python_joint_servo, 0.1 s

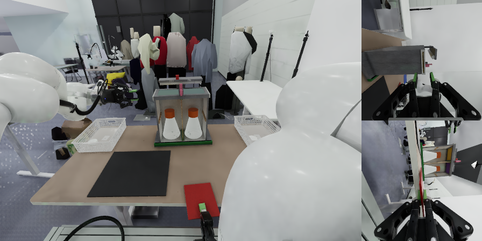R joints 81 22 14 -156 -92 85 89, 234 -90 5, 99 12 0, 0 -1 100, 5. L joints -14 30 30 -92 -98 75 30, 674 234 291, 5 -100 0, 0 0 100, 36. Camera -102 -43 547, 88 4 -47, 3 -100 -4
right.servo_j([1.420, 0.377, 0.244, -2.731, -1.609, 1.475, 1.560])
right.gripper.move(0.005)
left.servo_j([-0.248, 0.518, 0.519, -1.603, -1.710, 1.316, 0.521])
left.gripper.move(0.036)

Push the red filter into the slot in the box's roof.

right.servo_j([1.407, 0.252, 0.244, -2.775, -1.601, 1.514, 1.483])
right.gripper.move(0.000)
